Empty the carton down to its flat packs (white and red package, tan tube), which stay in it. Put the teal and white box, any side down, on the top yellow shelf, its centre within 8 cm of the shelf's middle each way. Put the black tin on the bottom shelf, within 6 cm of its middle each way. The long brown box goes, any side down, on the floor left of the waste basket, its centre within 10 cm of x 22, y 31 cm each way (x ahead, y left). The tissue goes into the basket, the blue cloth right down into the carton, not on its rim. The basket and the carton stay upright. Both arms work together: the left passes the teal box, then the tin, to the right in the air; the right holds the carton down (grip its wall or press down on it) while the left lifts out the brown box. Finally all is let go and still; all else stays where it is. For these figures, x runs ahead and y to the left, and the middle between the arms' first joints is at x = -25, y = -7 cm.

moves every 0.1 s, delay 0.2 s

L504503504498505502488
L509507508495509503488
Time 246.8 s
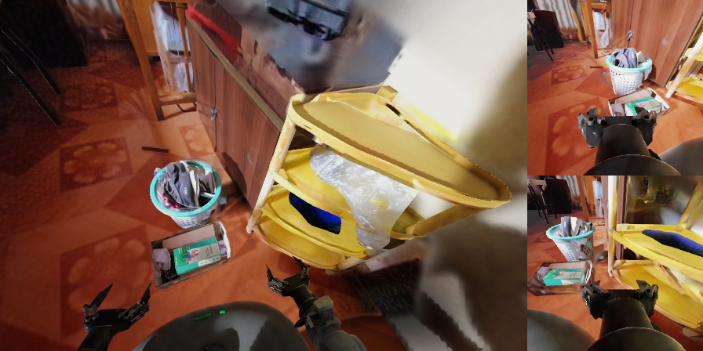C552 R542668291473557578594497535097e593592153 L436671268498560580600500503096e439592126

L517512517491517506492
L523516522488523508500e442523541
L524516526488526509500e434525556
L527519526486528509500
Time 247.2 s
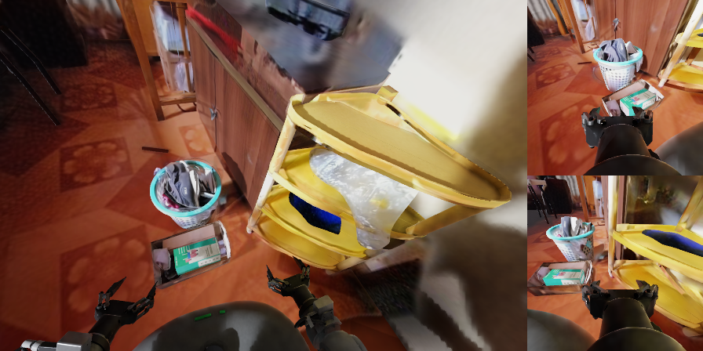C552 R542668291473557578594497535097e593592153 L442676274510570570598507480086e424597137

L526520527486529510500
L525520527486529510500
L514530518482532516500e407423683
L507537518479534519500e449417690
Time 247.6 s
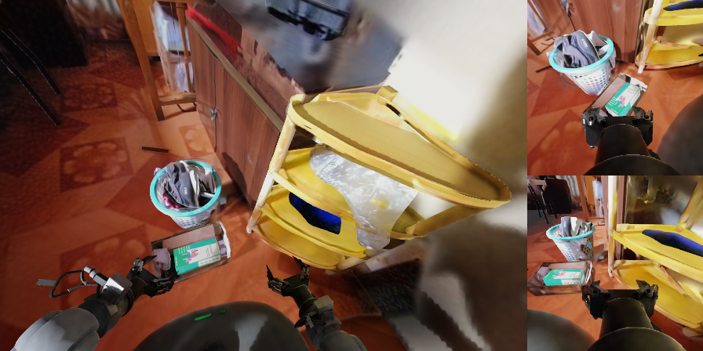C552 R542668291473557578594497535097e593592153 L455679285526580554585508448086e397600166

L497543523478536523500e485407698
L486547530477539526500e517410691
L476553533480536526500e538424664
L465554540486529526500e552441631
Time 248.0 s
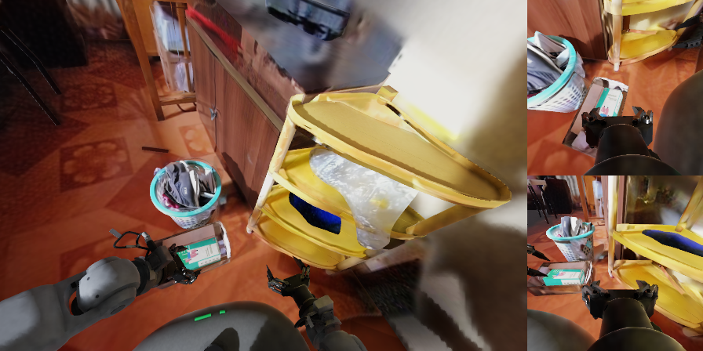C552 R542668291473557578594497535097e593592153 L476688288537589526558499418086e384584219

L461541537494516519500e543463580
L477523523500503508500
L491515498
L501505498
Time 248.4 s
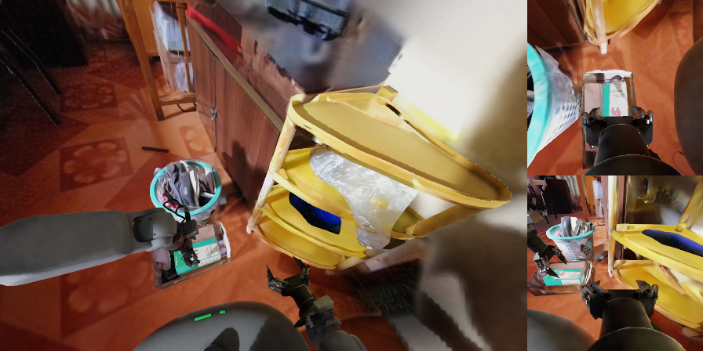C552 R542668291473557578594497535097e593592153 L467702300521598507535499406086e395571254

hold
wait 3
L501507501
L502514502
L501517501
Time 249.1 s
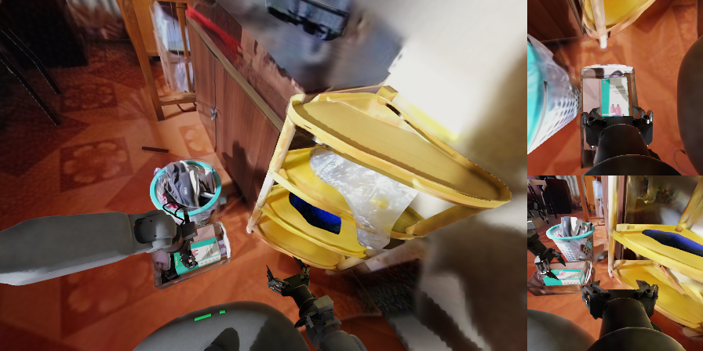C552 R542668291473557578594497535097e593592153 L467704300521598507535499406086e397572255

L501516500e513500511
L502515498e513498512
L501514498
L500509497
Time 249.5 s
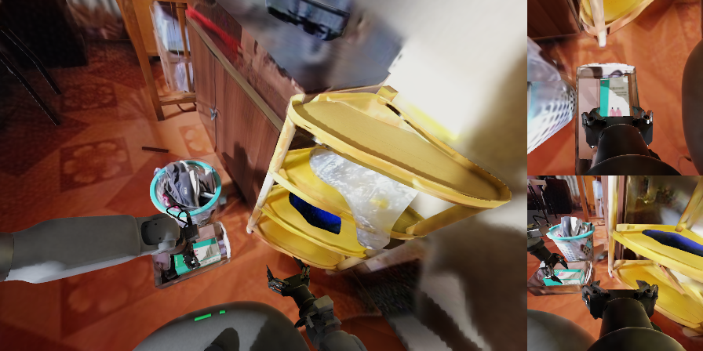C552 R542668291473557578594497535097e593592153 L469710300521597506536498407086e400574257

L499504498
L499502498
L499501499
hold
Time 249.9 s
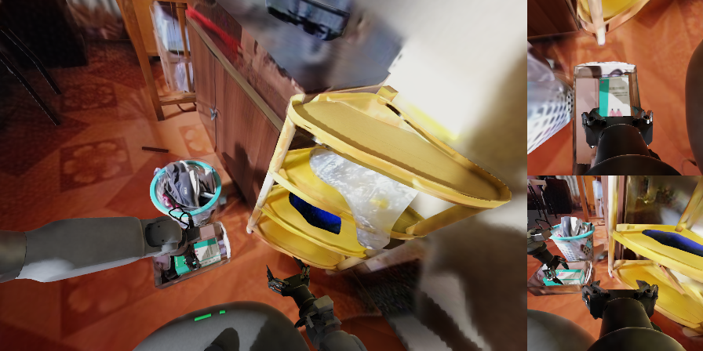C552 R542668291473557578594497535097e593592153 L469713299521598507535499406086e402575258

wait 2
L500501499500500500475
L500502499500500500475
L501502499500500500482
Re513498506 L501502498500500500487e507493509
R495497499502496502500e521494509 L501491498500500500487e503484510
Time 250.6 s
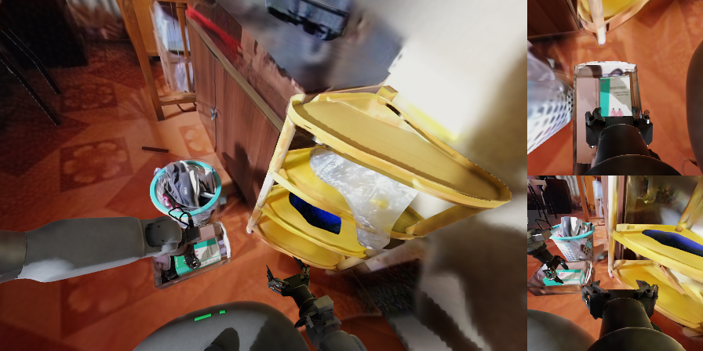C552 R542668291473557578594497535097e594591154 L469713300521598507535499406074e403574259

R487493497503491503500 L500480497499501501487
R482490494504485505500 L501458499500501500490
R476484495507480507500 L503441501
R476484494509478507500 L512432500504511498490
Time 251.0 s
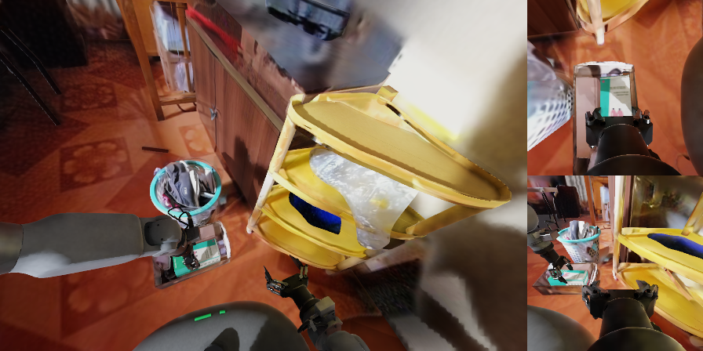C552 R538666290463553577590499543097e600590156 L468708298519598505535498407074e402568261

R473484493509476508500 L521431497506520497490e493442508
R473484494509476508500 L528434493509531497490e503436512
R474483495509476508500 L531437490512539498490
R469485497508477508500 L530446488510536498490
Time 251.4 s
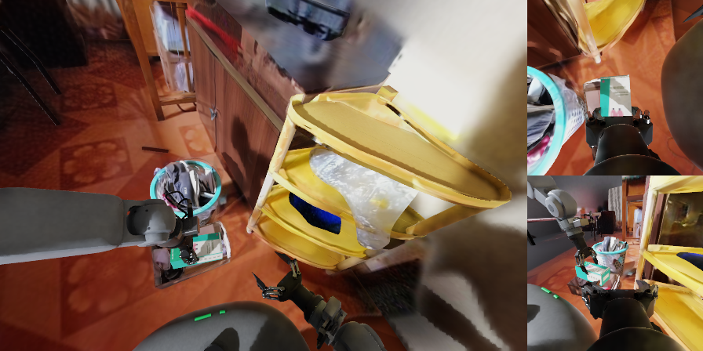C552 R525657286433536565570502571097e611588165 L473682299523597508516504401074e397549262

R465487500508479507500 L526454490509531498490
R461495506505486505500 L517468495506522499490
R460502511503492503500 L512478496504514499490
R460506513501496502500 L505489499503507500490
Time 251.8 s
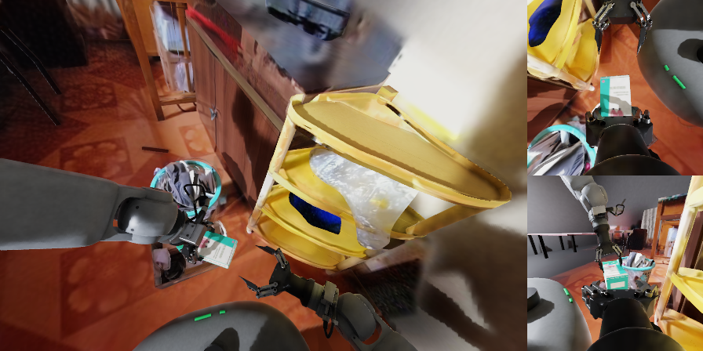C552 R509650285411520541542498591097e616596181 L485660297530595508465519408074e400529264

R462509515 L503495499
R472507512 L502498500
R480505508 L501498501
R492504504 L501498501
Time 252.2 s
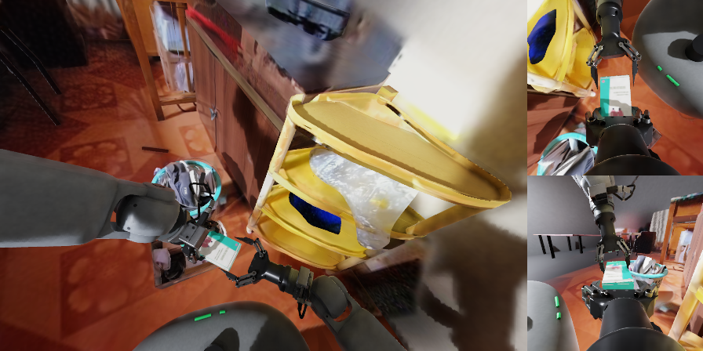C552 R494652290409518538538497592097e610606189 L486658296530595509460521411074e401526265

R498501502 L502498501
R501501501 L502498500
R501501501 L502498500
hold
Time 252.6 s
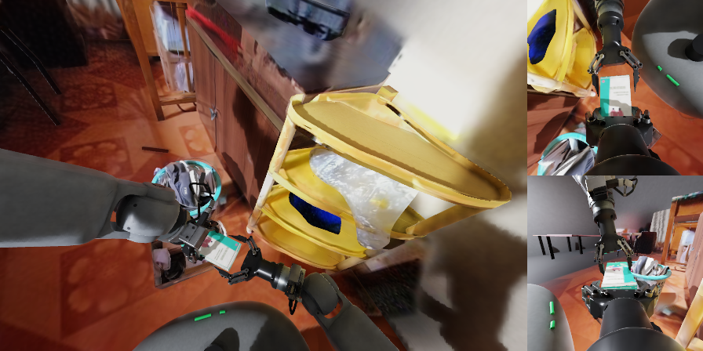C552 R492653291409518538538497592097e607608191 L486658296530595509460521411074e401525265

hold
hold
hold
hold
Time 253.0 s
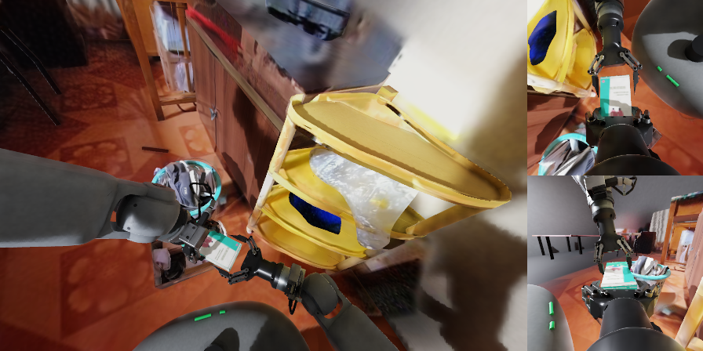C552 R492653291409518538539498592097e607608191 L486657296530595509460521411074e401525265

R500501501500500500462
R499501501500500500462
R499500501500500500473
R499499501500500500483
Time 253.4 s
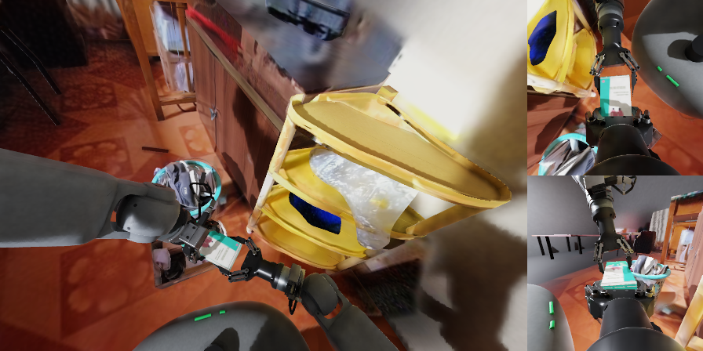C552 R492653291409518538538498592077e607608191 L486657296530595509460521411074e401525264

R499499501500500500483
R499499501500500500483
L499500500499500499524
L499500500499500499524
R509496496 L488498505500500500518
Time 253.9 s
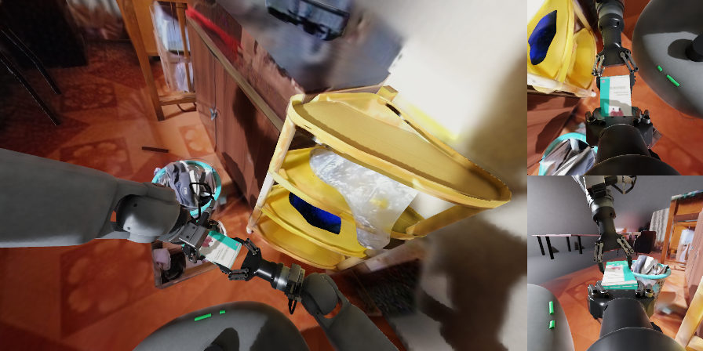C552 R492653291409519538538498592077e608608191 L486657296531595509460521411079e400525264

R519491492 L477495510500499501505
R530474489501500501490 L457502514498493503500
R535458489 L445509513497487504500
R529442494503499502490 L440528504494477506500e476518482
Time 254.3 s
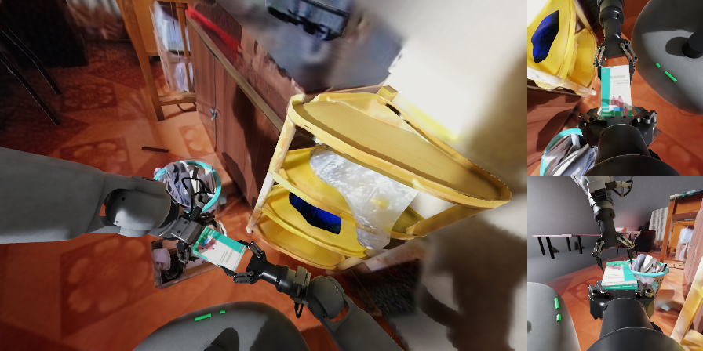C552 R497652289410519538539500592077e611604189 L480656298531595508461521410096e397524262

R521432499504499503490 L443541495492469508500e481530488
R517428500504499503490 L448547489490467508500
R517430498503499502490 L448546492491468508500
R517430498503499502490 L450550495492471508500
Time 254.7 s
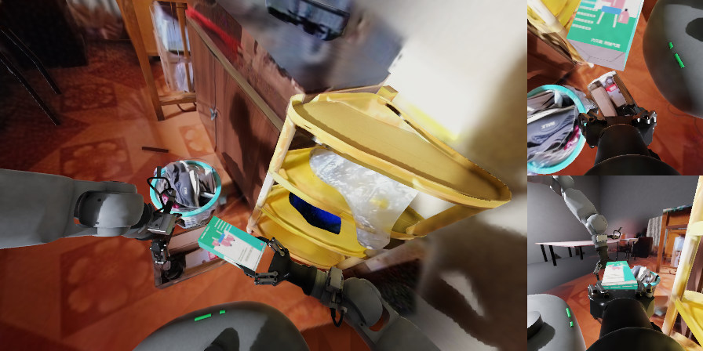C552 R509626286409514539539500592077e622588183 L455670297517598507500507400096e389533256

R517429498504499503490 L454553494493473507500
R517430499504500502490 L468552497496482505500e510529509
R518431499504500502490 L479550498497490503500e517524514
R517430499504500502490 L489536500499496503500
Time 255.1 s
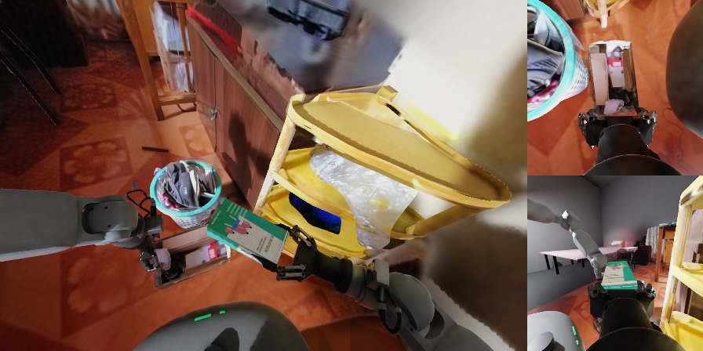C552 R516599285408510539539501592077e627577177 L438690293507600501536499407096e389546255

R518432500504500502490 L491525500
R518431499504500502490 L497512501
R519432499504501502490 L498505501e511493511
R519433499504501502490 L498501501e512489513
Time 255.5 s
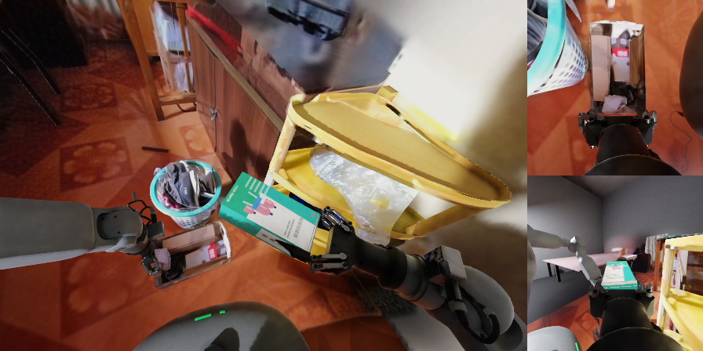C552 R524572285408505538538501592077e626574173 L436701293504600500539499408096e393551259

R519433499504501501490 L495501500
R522435503503502500490 L495502499
R526437506503503500490 L498501499
R538449520502508499490e516482514 Le511490510
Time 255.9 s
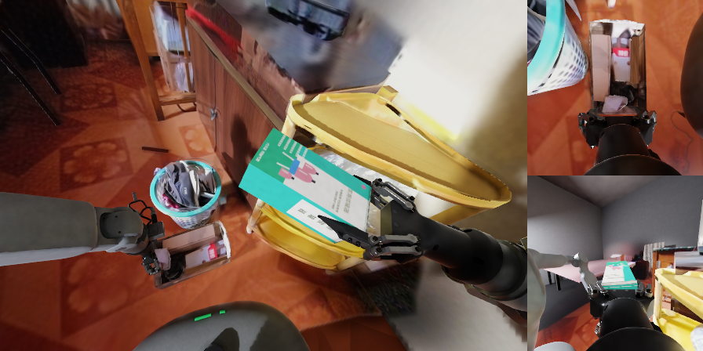C552 R531545284408501539539501592077e626575174 L436701293504600501539499408096e396549262

R547460530500512498490e517472509 Le513489512
R552481539497515496490 L498500502
R553493543497516495490
R552504545495516495490e510474502
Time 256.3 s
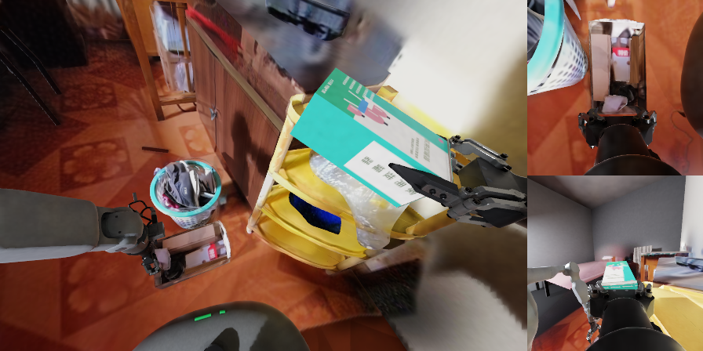C552 R546530293414503550551501586077e631571179 L436701293504600501539499408096e398548264

R551507544495516495490e510469500 Le512491509
R544506539496514496490 Le513490511
R538505533497512496490 L498499501
R526504523498508497490e505479501
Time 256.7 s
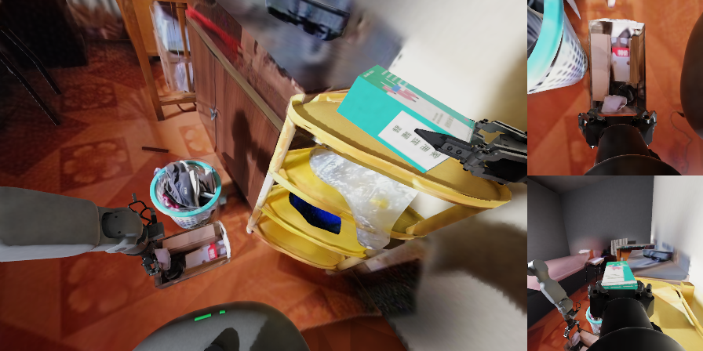C552 R567533312428513568569503572077e634562180 L436701293505600501539499408096e400547265

R517501515499505498490e504475497
R507498507 Le508494506
R502496502 Le508495506
R500496500
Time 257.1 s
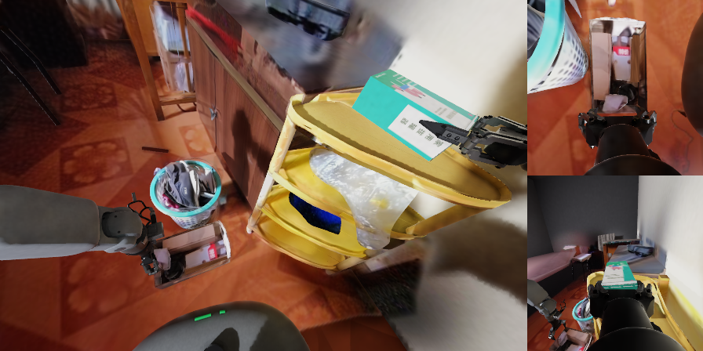C552 R577535321437519575577503564077e636555181 L435701293504600501540499408096e401545266

R500497501
R500497501
R500497500
R500498500
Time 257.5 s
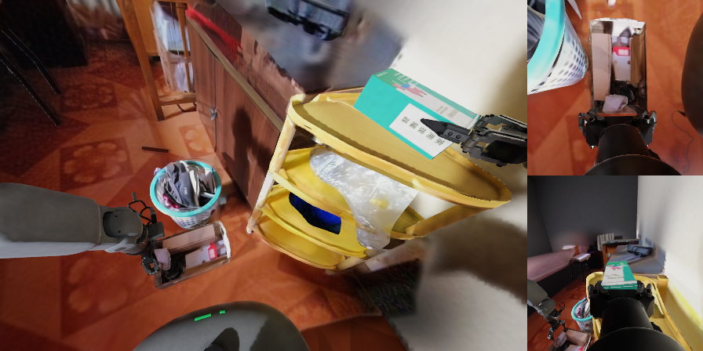C552 R576535321437519575577502564077e636554181 L435701293504600501539499408096e403545267

hold
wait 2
R500507500 L501510500
R500514500 L501520500
R500521499e496485486 L500528500
